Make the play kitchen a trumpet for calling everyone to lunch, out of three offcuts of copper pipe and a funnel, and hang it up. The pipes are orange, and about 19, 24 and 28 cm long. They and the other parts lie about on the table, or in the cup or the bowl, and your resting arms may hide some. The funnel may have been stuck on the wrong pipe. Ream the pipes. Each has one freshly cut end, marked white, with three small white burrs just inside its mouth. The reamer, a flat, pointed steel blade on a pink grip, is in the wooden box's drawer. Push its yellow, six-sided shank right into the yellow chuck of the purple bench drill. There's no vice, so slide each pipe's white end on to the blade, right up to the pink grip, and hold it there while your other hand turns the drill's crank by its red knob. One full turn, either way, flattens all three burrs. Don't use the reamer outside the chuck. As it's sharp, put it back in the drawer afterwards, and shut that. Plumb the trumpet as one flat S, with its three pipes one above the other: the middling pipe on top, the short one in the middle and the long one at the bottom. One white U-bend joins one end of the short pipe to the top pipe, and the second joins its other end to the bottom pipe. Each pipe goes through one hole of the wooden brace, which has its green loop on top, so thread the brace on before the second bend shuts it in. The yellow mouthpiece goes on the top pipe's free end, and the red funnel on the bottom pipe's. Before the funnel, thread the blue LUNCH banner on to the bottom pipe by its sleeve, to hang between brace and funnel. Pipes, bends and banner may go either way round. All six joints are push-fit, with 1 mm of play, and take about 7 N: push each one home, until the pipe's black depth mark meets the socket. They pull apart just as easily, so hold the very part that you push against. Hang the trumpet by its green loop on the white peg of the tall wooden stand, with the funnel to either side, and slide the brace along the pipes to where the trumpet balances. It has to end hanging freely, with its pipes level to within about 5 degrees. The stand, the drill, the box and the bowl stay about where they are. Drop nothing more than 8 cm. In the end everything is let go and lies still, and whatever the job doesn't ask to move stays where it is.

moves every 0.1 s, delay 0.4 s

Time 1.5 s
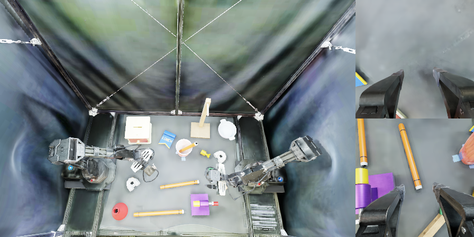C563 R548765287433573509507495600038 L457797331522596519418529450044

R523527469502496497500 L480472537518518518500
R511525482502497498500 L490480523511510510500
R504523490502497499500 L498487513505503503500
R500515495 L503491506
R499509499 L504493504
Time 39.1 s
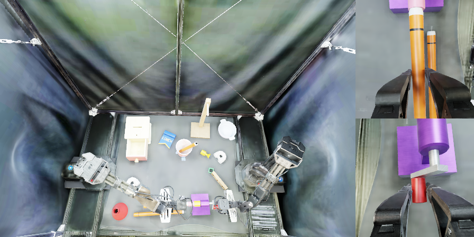C563 R557788263436577500497498600017 L499781265530595508506506400020

R498499495 L500501499
R498493491
R498487488
R499483489
R498480492
R498477497
R498476501
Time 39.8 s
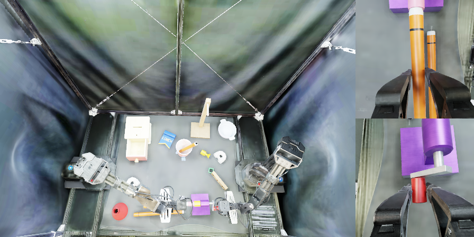C563 R557785260437577501498497600017 L499781264530595508506506400020

R498479507
R497481511
R497485516
R498488519
R497493521
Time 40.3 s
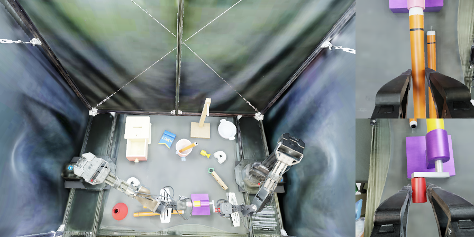C563 R557776260437577501498497600017 L499781264530595508506506400020

R498498523
R497504522
R497508522
R498514521
R497518520
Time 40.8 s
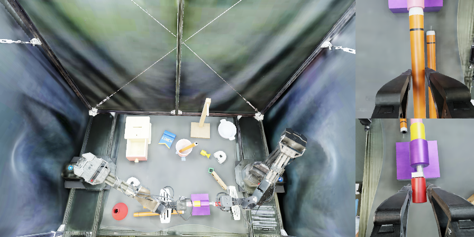C563 R556771268437578501498497600017 L499781264530595508506506400020

R498523516
R497527512
R498528504
R498528498
R498524491
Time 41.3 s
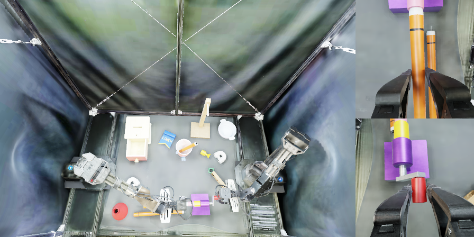C563 R556775275436577500498498600017 L499781264530595508506506400020

R498521487
R498517483
R499513479
R499508477
R499503475
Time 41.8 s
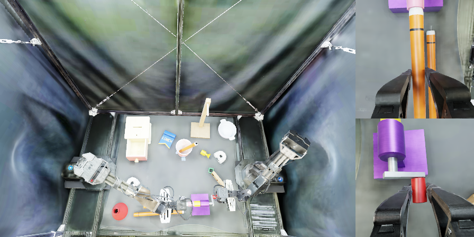C563 R556787274437578502500498600017 L499781264530595508506506400020

R499496474
R499491475
R499489481
R499490489
R499495495 L488500500
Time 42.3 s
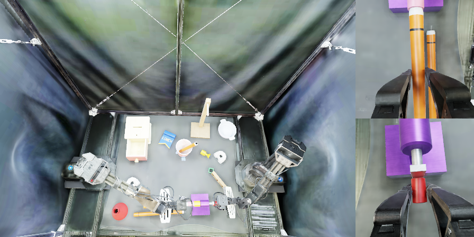C563 R556789266437578501500498600017 L499781264530595508506506400020

R498498498 L477499500
L462486499
L452474496
L464476519500512501490
L480485541499524502490
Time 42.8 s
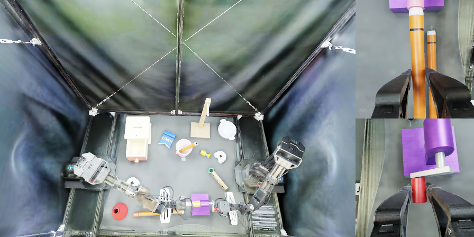C563 R557785260437578501499498600017 L497781265531595508506506400020

L500504561499525502490
L512518568498521502490
L517530563498521503490
L519537558497521503490
L516543549497520504490
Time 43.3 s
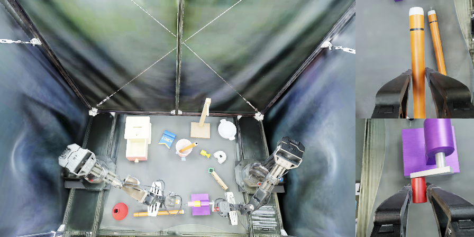C563 R557785260437578501499498600017 L488773277532595501482507402020

L515542543497519503490
L510537528497518503490
L506535518496517503490
L501531505497511502490
L499529497497504502490
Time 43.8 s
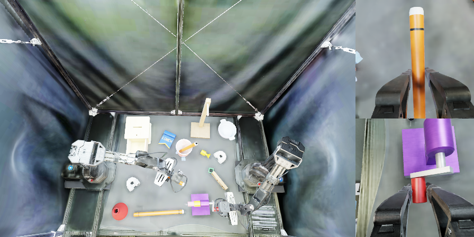C563 R557785260437578501499498600017 L498787304529595490449506414020

L497525493497501502490
L495525492498500502490
L492519492498500503490
L493512492498500502490
L492508492498501503490
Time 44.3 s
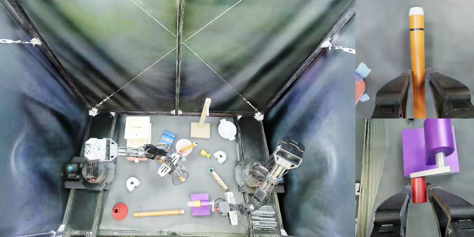C563 R557785260437578501499498600017 L501799311527595484437506423020

L492507492498501503490
L491507492498501503490
L492506492498501503490
L494505493
L496503494
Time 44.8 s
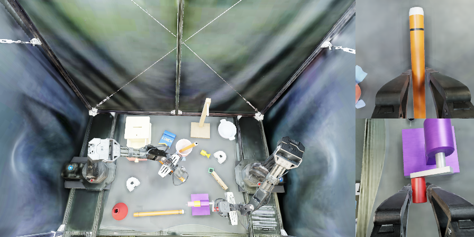C563 R557785260437578501499498600017 L501802311528595485437506422020

L497502496
L499501497
L499500498
hold
hold
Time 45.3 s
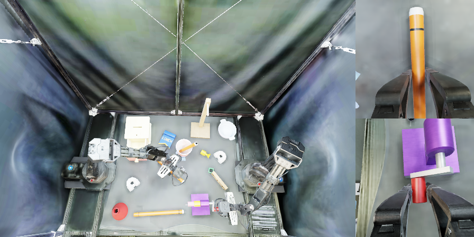C563 R557785260437578501499498600017 L499803310525595483437503422020

hold
L501499500500500499517
L501499500500500499517
L501500500500500500514
hold
hold
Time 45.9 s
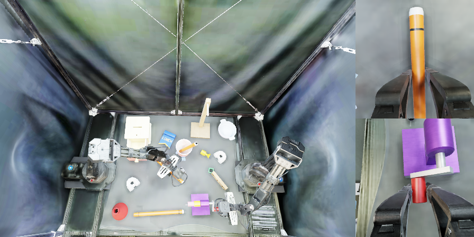C563 R557785260437578501499498600017 L499803309525595483437503423022

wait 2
L501487500
L500474500
L502455492499489497500
L504442482498479493500
L502445459498475491500
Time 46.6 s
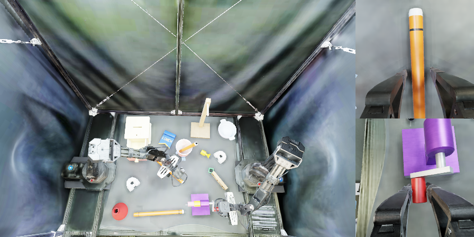C563 R557785260437578501499498600017 L498803309523596482436501423035

L495457443498476492500
L493468432499480493500
L492477431500482493500
L493487433501484494500
L495494435501485494500
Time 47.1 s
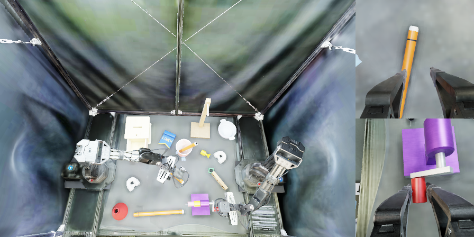C563 R557785260437578501499498600017 L498786297533594488464501407035

L499504440502485493500
L502513445502486493500
L504522460502488494500
L505526473502490495500
L507524487502494496500
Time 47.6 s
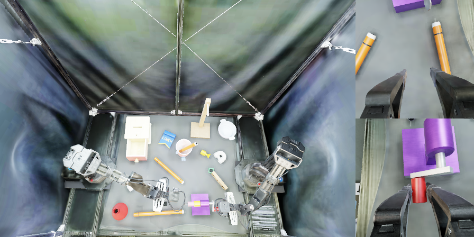C563 R557785260437578501499498600017 L494782267540591499494501400035

L507520495501498497500
L506510499
L504504501
L502502502
L501501503
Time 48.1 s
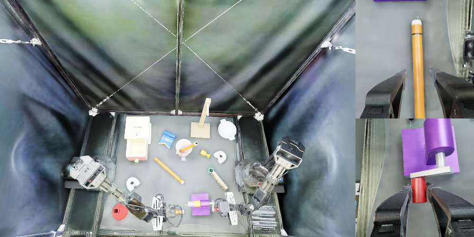C563 R557785260437578501499498600017 L494793255544589506508503400035

L501501503
L502500502
L500501502
hold
L501500502
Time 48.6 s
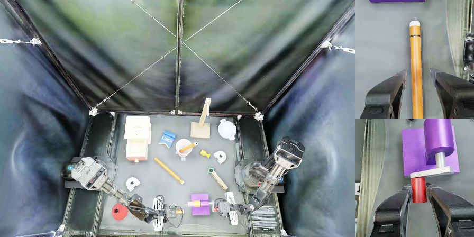C563 R557785260437578501499498600017 L495794255545589506508503400035

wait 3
L502513502501500501506
L503524502501501501506
L503528501
L501525501
L500516501
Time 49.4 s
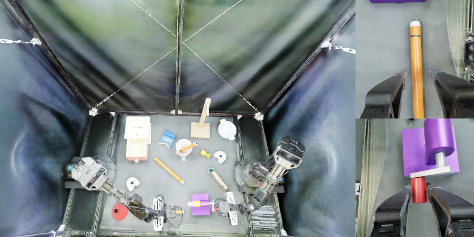C563 R556785260437578501499498600017 L495795255545589507508503400038

L500506501
L500502501
R498500499
hold
hold
